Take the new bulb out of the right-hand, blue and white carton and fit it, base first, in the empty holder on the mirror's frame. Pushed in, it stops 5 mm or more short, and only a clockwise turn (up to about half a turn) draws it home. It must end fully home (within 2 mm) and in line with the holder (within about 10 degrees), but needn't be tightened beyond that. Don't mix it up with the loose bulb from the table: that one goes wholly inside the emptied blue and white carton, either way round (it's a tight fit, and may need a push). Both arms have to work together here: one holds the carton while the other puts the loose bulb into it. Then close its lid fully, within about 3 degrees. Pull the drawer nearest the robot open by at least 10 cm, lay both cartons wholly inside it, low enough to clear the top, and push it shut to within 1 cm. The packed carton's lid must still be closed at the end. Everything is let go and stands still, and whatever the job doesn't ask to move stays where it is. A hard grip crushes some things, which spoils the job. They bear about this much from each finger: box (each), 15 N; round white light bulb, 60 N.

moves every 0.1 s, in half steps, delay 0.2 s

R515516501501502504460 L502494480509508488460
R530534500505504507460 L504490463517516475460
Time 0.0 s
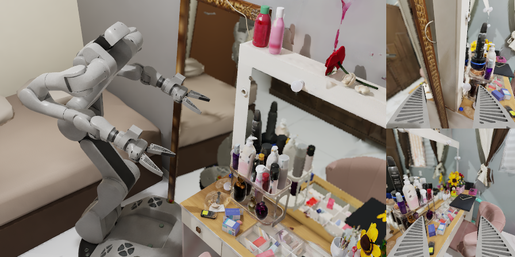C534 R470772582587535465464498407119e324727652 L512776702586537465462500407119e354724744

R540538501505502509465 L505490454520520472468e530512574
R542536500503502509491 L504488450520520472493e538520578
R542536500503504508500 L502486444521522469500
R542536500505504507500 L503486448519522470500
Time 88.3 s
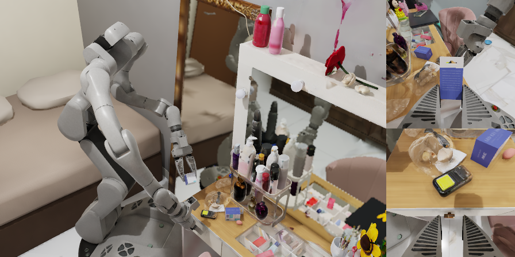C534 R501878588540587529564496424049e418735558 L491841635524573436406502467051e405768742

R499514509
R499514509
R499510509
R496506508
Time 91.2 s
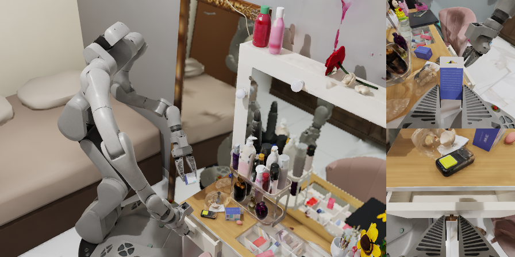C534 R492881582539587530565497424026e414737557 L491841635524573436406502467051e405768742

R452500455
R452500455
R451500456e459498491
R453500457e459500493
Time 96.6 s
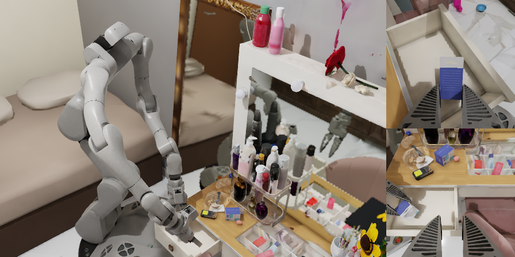C534 R499851548539587530565497424048e409724549 L479881592505592461402497481051e448764695

R520488497 L508506504
R518490498 L500504500
R516490498 L501502497
R513492500 Le513494495
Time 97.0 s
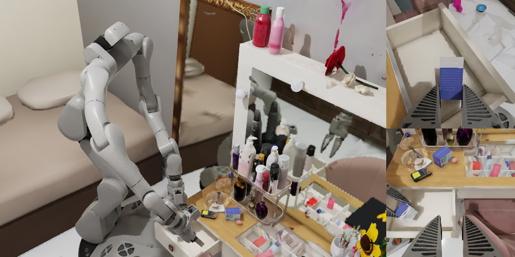C534 R501850547539587530565497424048e410724550 L479882593505592461402498481051e450763695

R511494500 Le513494495
R509494501 L507500502
R507496502 L507500502
R506496500 L504500501
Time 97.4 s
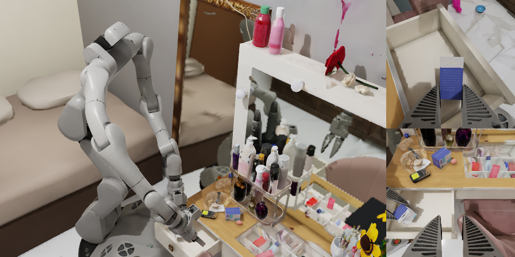C534 R502850547539587530565497424048e411724550 L479882592505592460402497481051e451763695

R506496500
R504498501
hold
hold
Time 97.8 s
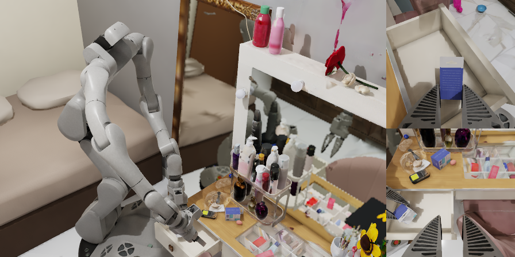C534 R503849547539587530565497424048e411724550 L480882592506592460402498481051e452763695

hold
hold
R500500500500500500520 L500500500502500499514
R500500500500500500520 L500500500502500499511
R500500500500500500511 L499500498500500500506
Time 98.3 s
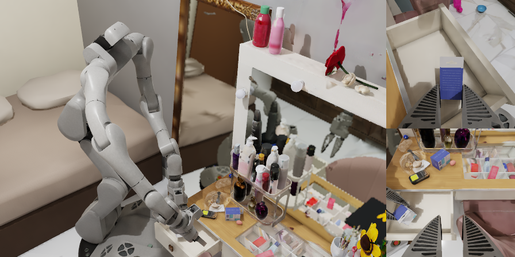C534 R503849547539587530565497424053e411724550 L480882592506592461402497480054e452763695

hold
hold
hold
hold
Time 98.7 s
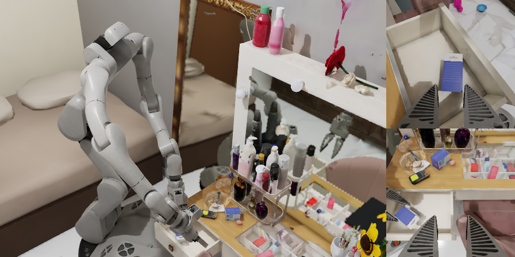C534 R503849547539587530565497424067e411724550 L479882592506592461402498480061e452763695

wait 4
L497478510
L497456520
L494442532496500499500
L494438538490498497500
L493454534492498496500
R510492522500510500500 L490456537488500496500
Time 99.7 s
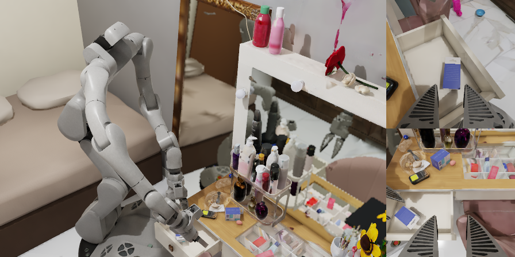C534 R503849547539587530565497424067e411724550 L479872594506590457402497480061e449767703

R520484544500518500500 L492446537482500496500
R526476555500522500500 L493442545479498495500
R514484533498514501500 L492464532486498496500
R513484536498514501500 L488468538489498498500
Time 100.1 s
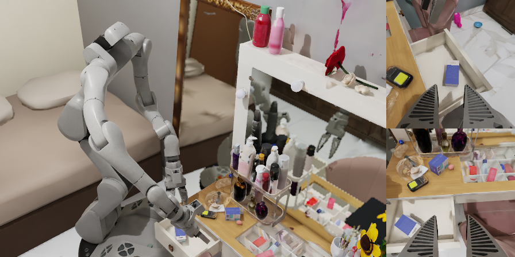C534 R506847553542587527558497419067e409721548 L479861600509585448402498479061e442771718

R517482543500520500500 L491456546486498496500
R522478556500520500500 L487450553484498497500
R516484535500514500500 L484470538491500499500
R520482538500514500500e498504501 L485472541494498500500
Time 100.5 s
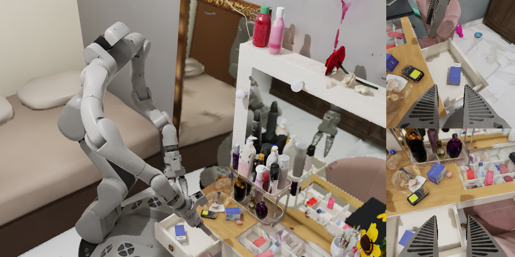C534 R510844561545587521547497412067e407717547 L479852608514578440403499477061e434772733

R523480543500518500500 L490462550489496500500
R514488559501520502500 L487458560489496498500
R505496539501514502500 L480476541494500500500
R513490542500512500500 L480474541494500500500
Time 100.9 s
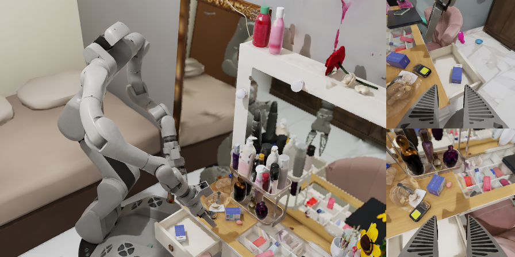C534 R515840569548587515535496407067e408717547 L479844617517574435403499474061e427770745

R518486547500518500500 L489462553491496499500
R524482562500520500500 L485458560489496498500
R513490542501512502500 L480474541494498500500
R513492544501512502500 L480476539494498500500
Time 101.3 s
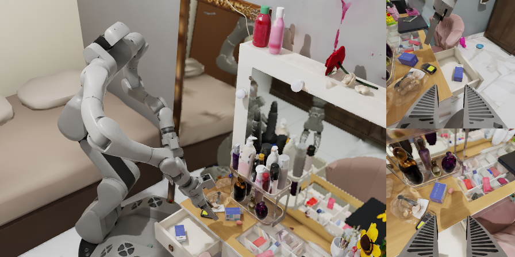C534 R519837578549587508523496403067e410718548 L479837627520570431404499472061e419766756

R520490546500520500500e524526515 L488464551491498499500
R526488563500520500500e530532519 L485458560490498497500
R505504545501512502500 L481474536494498500500
R511516537501508502500 L478474535492498501500
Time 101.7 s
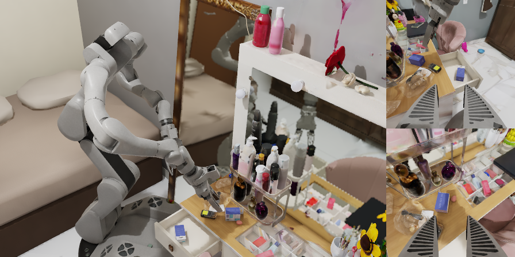C534 R525833586550586502510496401067e415721550 L478830637523565428405499469061e410759766

R525520529500510500500 L489464546491498499500
R533520533500510500500 L483464548491498499500
R525518529500510500500 L480472539492498501500
R523522517 L483486519
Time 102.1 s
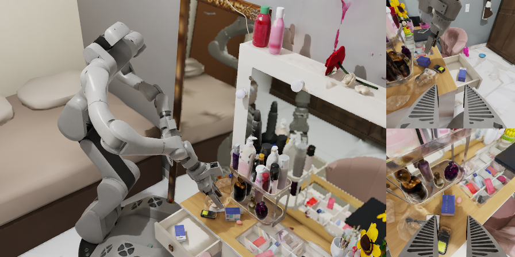C534 R528836593549587498503496400067e421725553 L478824646526561425406499466061e402751774

R517526507 L486496503
R515524501 L492496496
R513520500 L495496498
R511516500 L495498498
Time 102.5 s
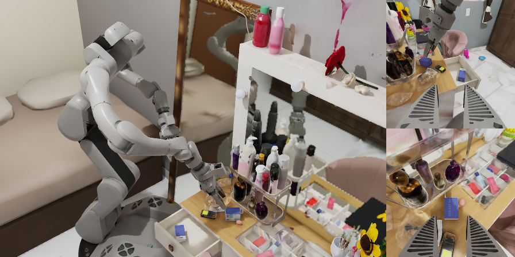C534 R532840596549587497499497400067e426728557 L476822650527559424406498465061e398746777

R509514501 L495498498
R506512500 L497498497
R506512500
R506512500
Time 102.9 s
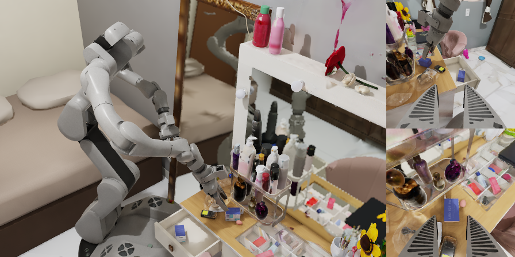C534 R533843596549587497499497400067e427730559 L476821649527559423406498466061e398745777

R506512500
R504508499
R502504499
hold
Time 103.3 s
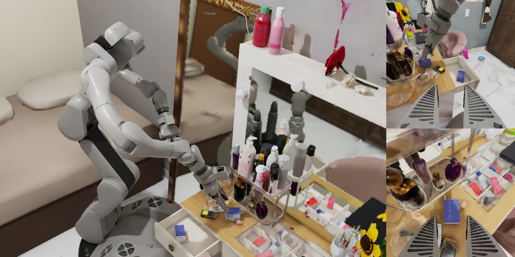C534 R535844596549587497499497400067e428731560 L476821649526558423406498466061e398745777

hold
hold
hold
hold
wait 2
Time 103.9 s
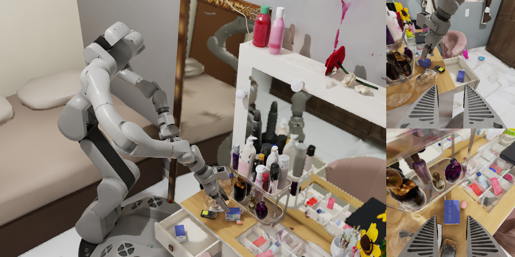C534 R535845596549587497499497400067e429732560 L476821649526558423406498466061e398745777

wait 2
R510524499
R519542500500498500500
R516540503
R514532504
R513528502
R511526502
